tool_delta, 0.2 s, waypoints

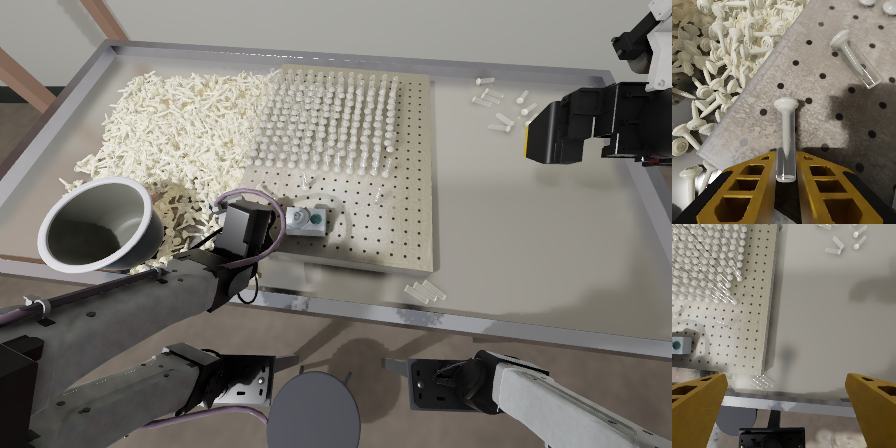R 285 241 216, 2 86 50, 100 0 -4, 94. L -203 541 235, -24 74 62, 92 -2 38, 13. Camera 608, -1 90 43, 100 1 0

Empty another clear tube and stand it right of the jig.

R500500500500500500500 L499492499505502499494
